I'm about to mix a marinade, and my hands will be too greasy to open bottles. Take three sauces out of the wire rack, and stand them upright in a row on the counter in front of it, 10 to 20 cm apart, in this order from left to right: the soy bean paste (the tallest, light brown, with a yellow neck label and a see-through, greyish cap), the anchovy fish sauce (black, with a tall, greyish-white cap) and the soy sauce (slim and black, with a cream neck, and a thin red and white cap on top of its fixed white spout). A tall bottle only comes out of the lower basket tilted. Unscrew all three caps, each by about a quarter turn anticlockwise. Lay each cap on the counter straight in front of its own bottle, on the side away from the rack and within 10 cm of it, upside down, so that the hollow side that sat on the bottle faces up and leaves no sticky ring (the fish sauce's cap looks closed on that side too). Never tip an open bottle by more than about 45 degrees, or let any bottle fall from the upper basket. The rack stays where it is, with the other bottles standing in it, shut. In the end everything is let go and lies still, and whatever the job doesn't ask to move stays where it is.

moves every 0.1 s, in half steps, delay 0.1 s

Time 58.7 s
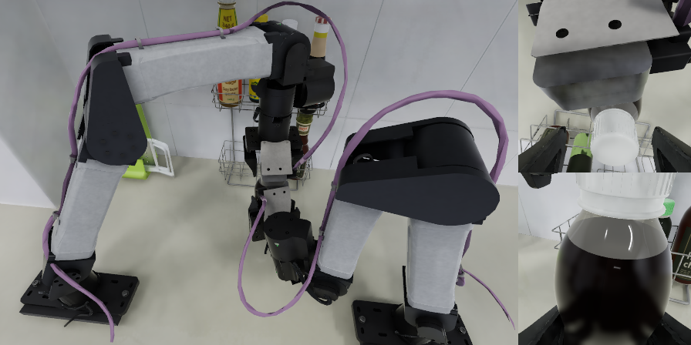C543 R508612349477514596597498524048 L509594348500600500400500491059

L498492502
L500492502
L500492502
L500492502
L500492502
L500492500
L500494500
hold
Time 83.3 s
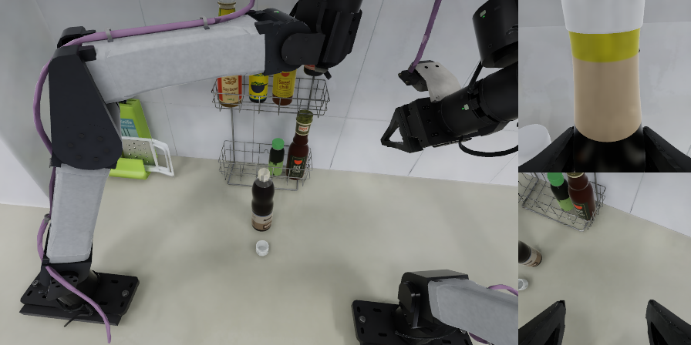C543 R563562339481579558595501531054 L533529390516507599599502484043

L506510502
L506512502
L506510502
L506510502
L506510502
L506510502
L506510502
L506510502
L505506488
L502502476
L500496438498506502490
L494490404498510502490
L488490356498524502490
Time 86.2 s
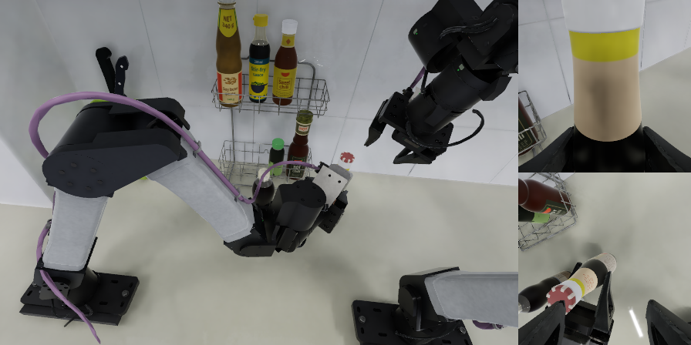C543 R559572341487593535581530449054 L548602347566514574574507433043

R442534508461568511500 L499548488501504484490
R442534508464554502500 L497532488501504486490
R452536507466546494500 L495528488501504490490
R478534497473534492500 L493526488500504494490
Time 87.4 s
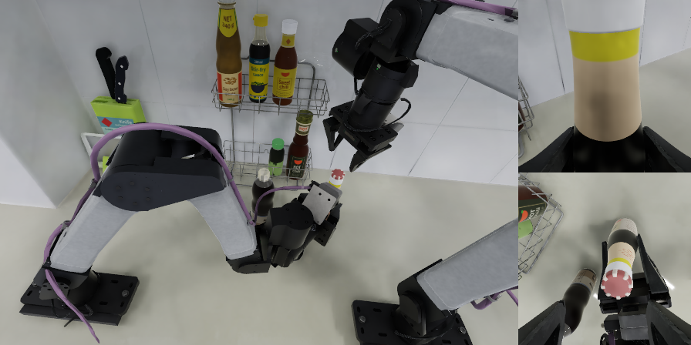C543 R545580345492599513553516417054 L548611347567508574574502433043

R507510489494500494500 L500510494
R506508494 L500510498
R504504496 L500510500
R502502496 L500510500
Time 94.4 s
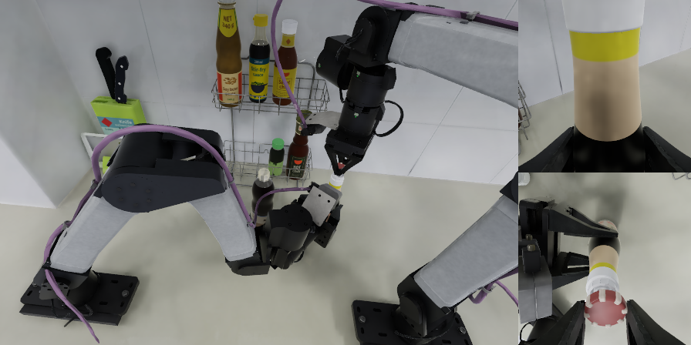C543 R546584343500600500554500584027 L548611346567507573574501432043

L500502500500500500532
L500502500502500500532
L498496500502498496523
L502464504503496484500
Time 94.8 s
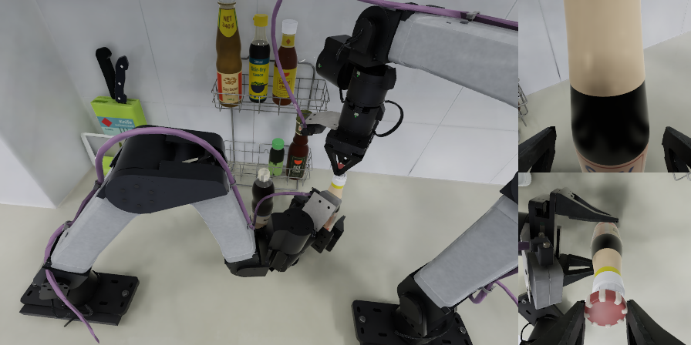C543 R545584343500600500554500584027 L548618345568514572572507431074

L504446506503496480500
L506446506503496480500
L506450504503498480500
L506452504503498482500
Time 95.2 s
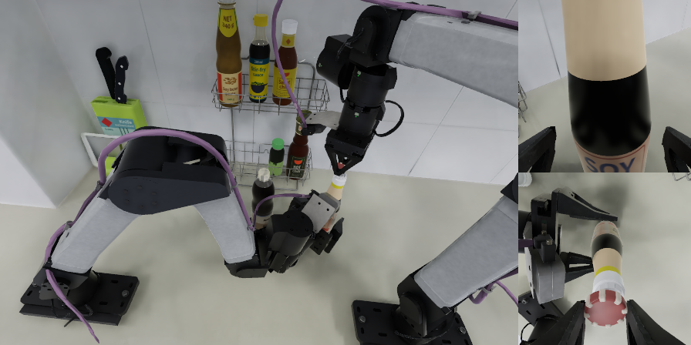C543 R545584343500600500554500584027 L548618345568514572572507431074

R496494500508500503490 L496458494501498486500
R492486501516500507490 L485464483499498492500
R482470501537500518490 L459462459496502500500
R472460502552500527490 L438468438492506507500
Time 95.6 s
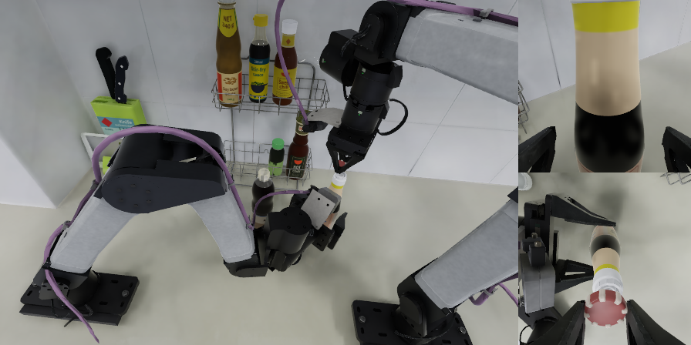C543 R545582343497600506554497584027 L547612344569509572572502431074

R456454505561500538490 L411462432484510503500
R441450514565500548490 L398458437478512497500
R419458519558500558490 L375454456467512488500
R399462521551496569490 L363452467458512479500
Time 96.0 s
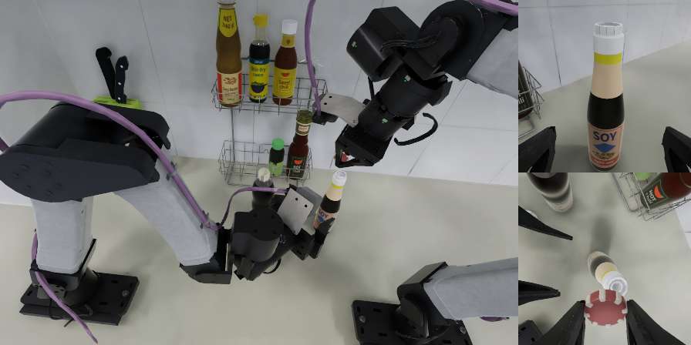C543 R542574339479592534554482582027 L533601333574511567568495426074

R383462522543490577490 L358452473450514473500
R373456521538488584490 L362456471448516471500
R369448519536484590490 L376466474444518474500
R365438515536484592490 L390480475442518478500
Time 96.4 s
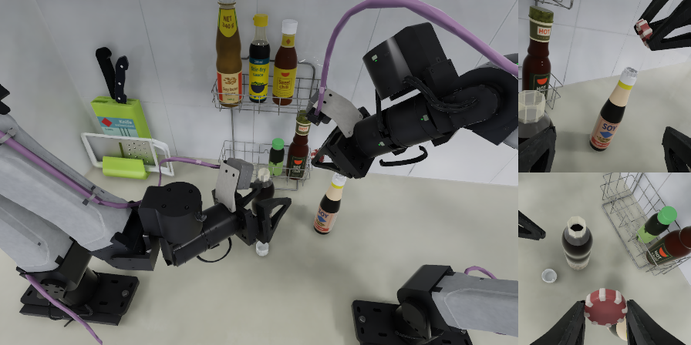C543 R529572338450572548556485582027 L510584329579506561558464427074

R367432513538482594490 L419496487437520484500
R368420509539482598490 L440510496431524489500
R382414510538484592490 L464524504425528493500
R398408507536488588490 L484516503421532489500
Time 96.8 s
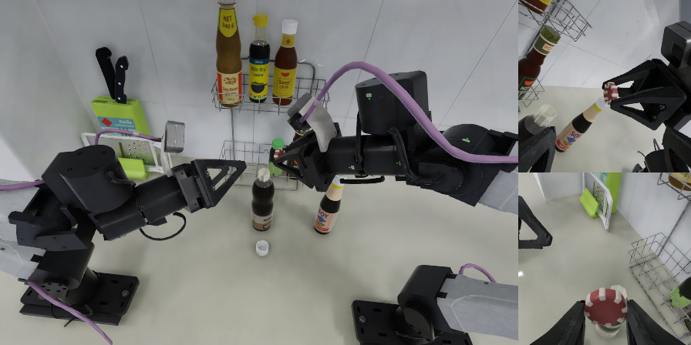C543 R513572337426546549553494585027 L495569329584498554540434436074

R422408507533492574490 L498500500417536484500
R446418506526494560490 L504484498414538476500
R472428506521498543490 L506474494416538470500
R486442503516500531490 L505468492416540468500
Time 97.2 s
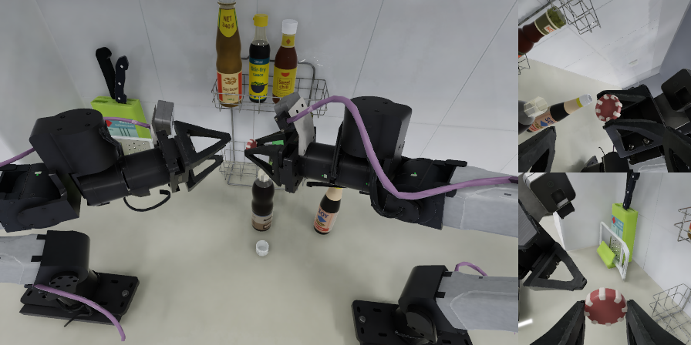C543 R500567338413515547548500588027 L490564335589503546521409464074

R492464499509500521490 L509474485430536473500
R492480499505500514490 L511480485443532480500
R494490498503500510490 L513496479461526489500
R494494498503500508490 L511502481476518496500
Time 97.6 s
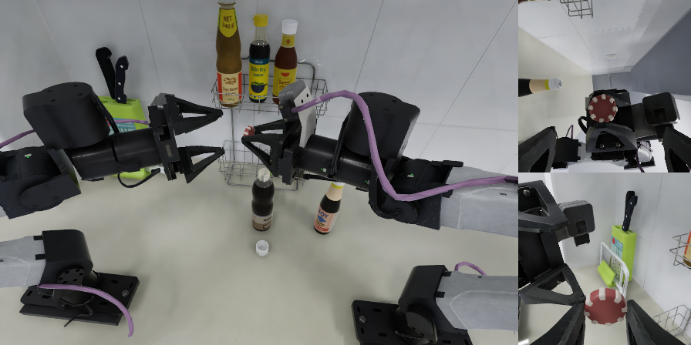C543 R499561338412506548548500588027 L489558336593500536504401490074

R496496500503500508490 L507502489486510499500
R496496502502500506490 L506502494492508501500
R498492502 L506502496494506502500
R500492502 L504502498496504502500
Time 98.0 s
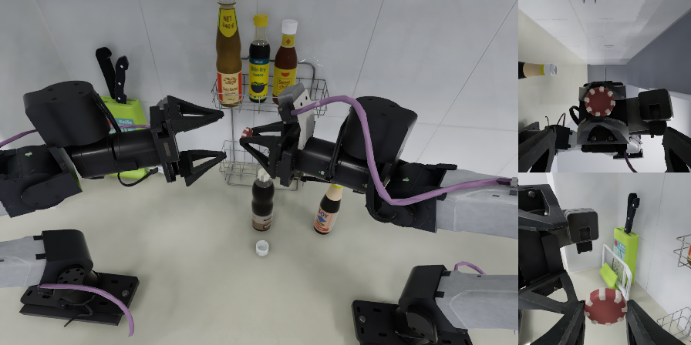C543 R498562338412504547547501588027 L490558334596501529501400499074

R500494500 L504502500
L502506500
L502508502
L500506502
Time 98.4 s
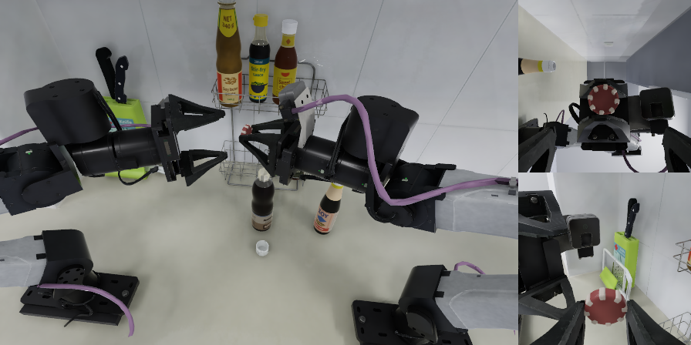C543 R498560337412502547547501588027 L491558334596501528501400500074

hold
hold
hold
hold
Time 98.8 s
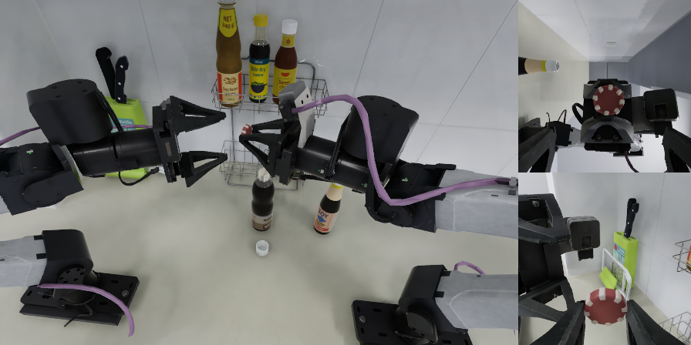C543 R498560338412502547547501588027 L491559334596502528502400501074

hold
L510496503
L521496509
L531494512
L537492514
L537486512506500494500
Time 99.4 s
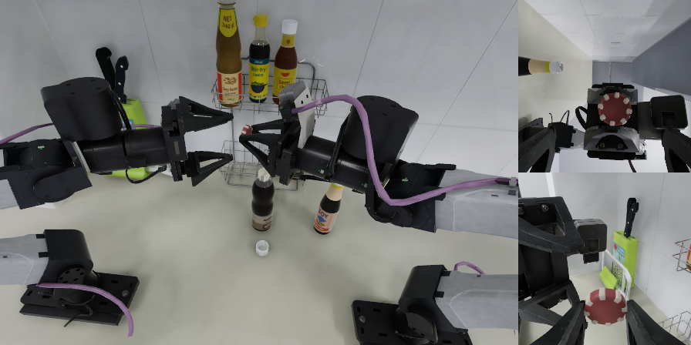C543 R498561338412502547547501588027 L494560336596506527505400503074

L535484512505498492500
L529482512507496491500
L525480508507496491500
L513480507507496491500
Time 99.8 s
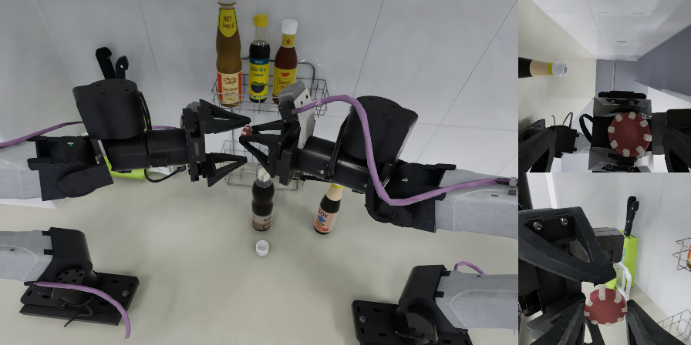C543 R498561338412503547547501588027 L500563337596508526507400504074

L504476504507496489500
L500478502505496492500
L500484502506496494500
L500486502504498494460
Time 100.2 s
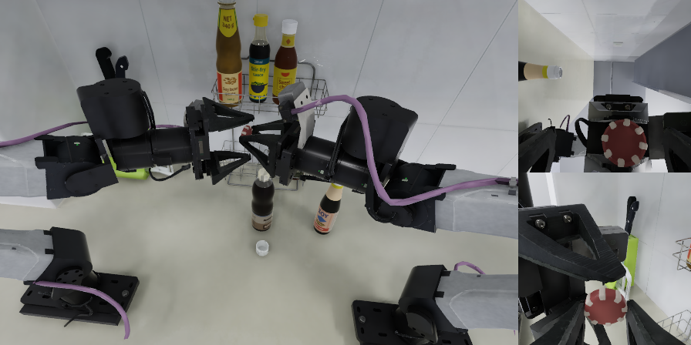C543 R498561338412503547547501588027 L501562338596506527506400503074

L502486500504498494460
L502490500504498496460
L500496500502498498475
R500496500 L500502500500500500483
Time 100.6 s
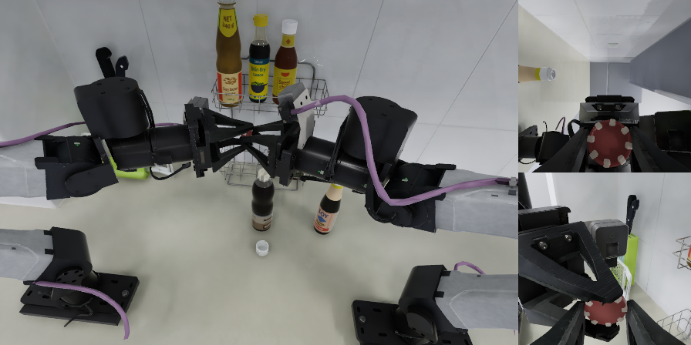C543 R498561338412503547547501588027 L501560338596503528503400501027

R500496500 L500502500500500500483
R500496500 L500502500500500500483
R500496500
R500496500
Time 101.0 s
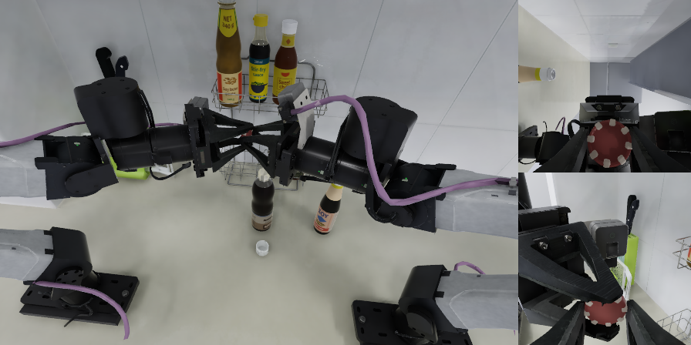C543 R498561338412503547547501588027 L501560338596503528503400501027

R500496500
R500496500
R500496500
R502496500
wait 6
R500498500502500500530
R500498500502500500530
R500498500500500500522 L500504500
R500506500 L500508500
